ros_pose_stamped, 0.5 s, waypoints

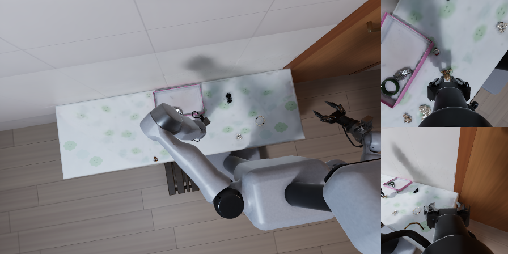R 288 -438 231, 71 33 -62, 40 -92 -3, 88. L 270 257 14, 0 0 -100, -84 -54 0, 20. Camera 212 297 1284, 8 -2 -100, -17 -99 0
right_pose: {position: {x: 0.2880, y: -0.4378, z: 0.2307}, orientation: {x: -0.882, y: -0.175, z: -0.426, w: 0.103}}
right_gripper: {position: 0.0878}
left_pose: {position: {x: 0.2698, y: 0.2570, z: 0.0136}, orientation: {x: -0.878, y: 0.478, z: 0.001, w: 0.002}}
left_gripper: {position: 0.0202}

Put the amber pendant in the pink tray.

left_pose: {position: {x: 0.2702, y: 0.2572, z: 0.0278}, orientation: {x: -0.878, y: 0.478, z: 0.001, w: 0.002}}
left_gripper: {position: 0.0161}
